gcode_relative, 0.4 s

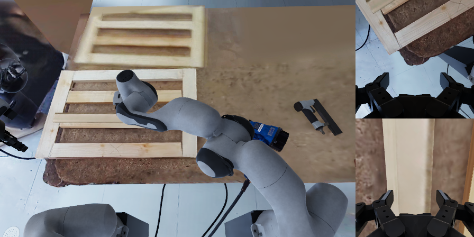R 526 239 41, 0 0 -100, 100 -2 0, 72. L 274 619 316, 0 0 -100, -50 -86 0, 85. Camera -43 25 1069, 47 1 -88, -1 -100 -2

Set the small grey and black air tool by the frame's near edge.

T1 G91 G1 X-0.5 Y0.2 Z-0.6 A0.0 B0.0 C0.0 S72.2
T2 G91 G1 X-0.7 Y-1.3 Z0.7 A-0.1 B-0.4 C0.0 S85.0
